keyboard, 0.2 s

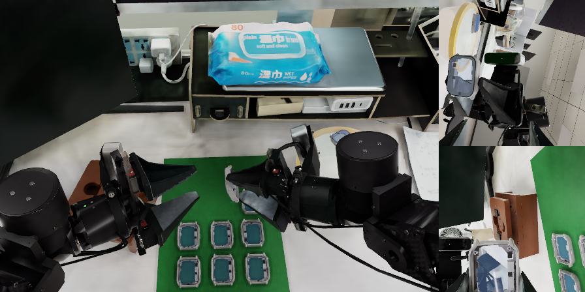R 27 468 272, -85 38 37, 35 92 -17, 37. L -39 422 247, 89 9 46, -1 -97 22, 48. Camera 604, 0 80 60, 100 0 0

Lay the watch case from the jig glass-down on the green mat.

R> a6 f22 w13 i1 q1 l8 x11 L> a11
